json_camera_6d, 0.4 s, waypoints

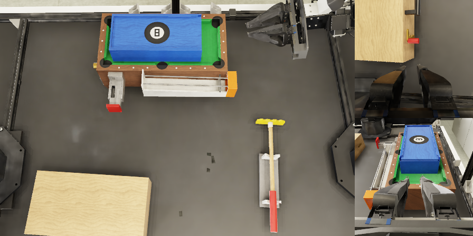R 157 -187 680, -98 6 21, 1 -95 33, 16. L -316 250 612, 41 6 91, -6 100 -4, 15. Camera 782, -1 -33 -95
{"right": {"position": [0.157, -0.187, 0.680], "rotation": [-0.217, -0.320, -0.922, 0.008, -0.945, 0.326], "gripper": 0.016}, "left": {"position": [-0.316, 0.250, 0.612], "rotation": [0.910, 0.032, -0.414, -0.055, 0.997, -0.044], "gripper": 0.015}}

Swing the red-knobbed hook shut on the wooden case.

{"right": {"position": [0.157, -0.187, 0.680], "rotation": [-0.217, -0.319, -0.922, 0.009, -0.946, 0.325], "gripper": 0.017}, "left": {"position": [-0.319, 0.252, 0.614], "rotation": [0.912, 0.049, -0.407, -0.070, 0.997, -0.037], "gripper": 0.016}}
